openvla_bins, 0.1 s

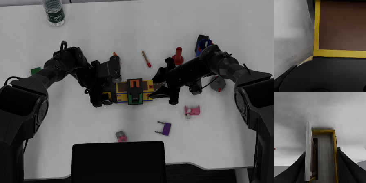R 50 -6 1228, -70 35 62, 5 89 -45, 36. L -90 4 1255, 40 39 83, 7 89 -46, 58. Camera 1144, 0 -45 -89

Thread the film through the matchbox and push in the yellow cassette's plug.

128 128 128 128 128 128 61 126 126 123 128 128 128 145
